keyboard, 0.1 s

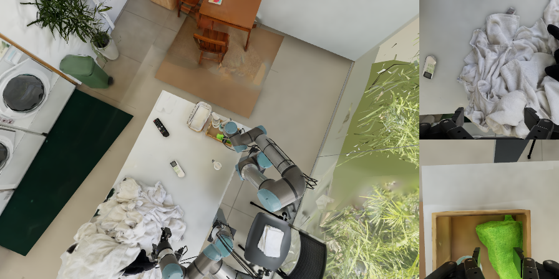R 132 1475 253, 0 100 0, -44 0 -90, 51. L -269 1128 -349, -42 88 22, -47 -1 -88, 87. Camera 1551, 0 99 15, 100 0 0

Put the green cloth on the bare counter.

R> f1 x1
